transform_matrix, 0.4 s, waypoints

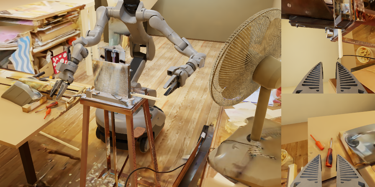R 824 -111 53, 69 -17 -71, -23 -97 1, 49. L 658 557 161, 95 -23 -23, -24 1 -97, 43. Base. Camera 1926 996 825, -81 -38 -46, -43 90 0
right matrix: 0.692 -0.226 0.686 0.824 -0.152 -0.974 -0.168 -0.111 0.706 0.012 -0.708 0.053; gripper: 0.049
left matrix: -0.226 -0.235 0.945 0.658 -0.973 0.007 -0.231 0.557 0.047 -0.972 -0.230 0.161; gripper: 0.043
base: 0.000 0.000 0.000

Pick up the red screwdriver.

right matrix: 0.670 -0.239 0.703 0.838 -0.174 -0.971 -0.165 -0.114 0.722 -0.012 -0.692 0.009
left matrix: -0.226 -0.236 0.945 0.658 -0.973 0.008 -0.231 0.557 0.047 -0.972 -0.232 0.161; gripper: 0.045
